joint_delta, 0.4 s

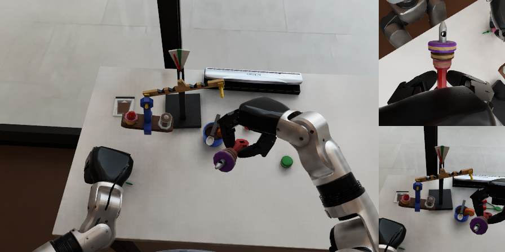R joints -34 -44 17 -5 -13 -4 45, 282 -89 139, -34 39 -86, 63 77 10, 14, tips -12 68 124, -12 90 121, -48 37 56. L joints -12 42 -49 -14 88 46 -28, 274 183 12, 8 24 -97, 96 -29 1, 12, tips 20 76 120, 23 94 124, 51 42 48. Camera 0 -6 709, 50 1 -86, 1 -100 -1

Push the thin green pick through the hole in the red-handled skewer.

R507501497495496500488486i500500500 L493557503387528488454488i500500500m500500500
